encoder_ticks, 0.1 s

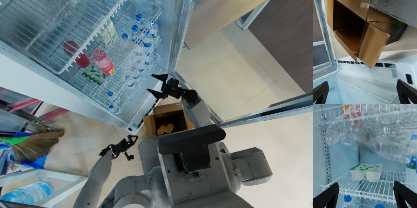R joints 8 -7 16 129 -18 -16 36, 440 42 918, 48 82 30, 87 -49 -3, 72. L joints -53 54 1 -121 -80 -36 4, 208 235 530, 23 -70 -67, -22 64 -74, 89. Camera 169 86 1746, 19 -5 -98, -25 -97 0
2143,1974,2230,3514,1847,1863,2463,72,1443,2665,2061,674,1141,1633,2093,89

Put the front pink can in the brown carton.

2062,2019,2251,3534,1837,1793,2439,71,1443,2665,2061,674,1141,1633,2093,89
